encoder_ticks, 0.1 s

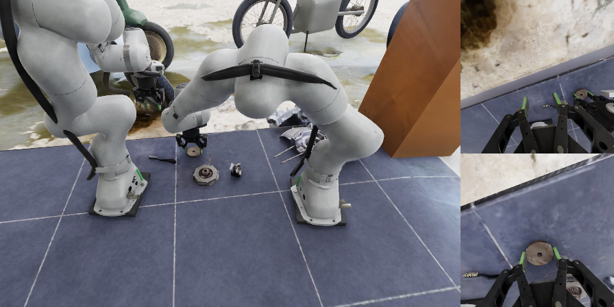R joints -62 -45 132 -120 53 140 34, 212 135 10, 0 0 -100, 0 -100 0, 64. L joints 22 -26 -34 -162 -21 138 11, 347 337 160, 0 0 -100, -3 -100 0, 62. Camera -610 -80 788, 72 4 -69, 5 -100 0
1339,1541,3544,683,2654,3638,2439,64,2297,1750,1666,201,1808,3619,2168,62

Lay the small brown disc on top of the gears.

1384,1583,3503,652,2622,3622,2462,24,2297,1750,1666,201,1808,3619,2168,62
